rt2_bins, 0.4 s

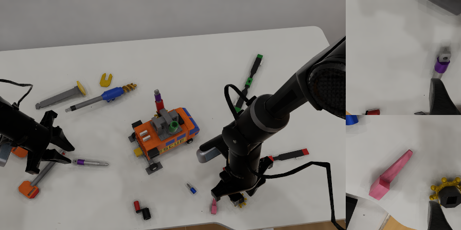R 201 -151 37, -22 -10 -97, 41 -91 1, 34. L 336 239 56, -9 -46 -88, 98 -19 0, 25. Camera 19 24 718, 51 -6 -86, -11 -99 0

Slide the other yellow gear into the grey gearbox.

0 126 127 120 128 128 128 168 128 128 128 128 128 128 189
